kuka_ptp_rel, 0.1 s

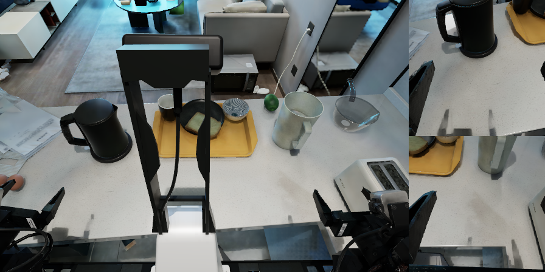R joints 1 1 0 0 0 -3, 139 -331 266, 94 1 -33, 2 -100 5, 101. L joints 1 1 -1 -2 -4 9, 147 325 278, 96 -6 -28, -9 -99 -12, 101. Camera -51 -24 708, 62 -1 -78, 0 -100 2

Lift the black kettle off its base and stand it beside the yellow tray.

L: PTP_REL {A1 0.35, A2 4.68, A3 -0.32, A4 -4.14, A5 1.34, A6 -0.88}
L: GRIP(61.0)
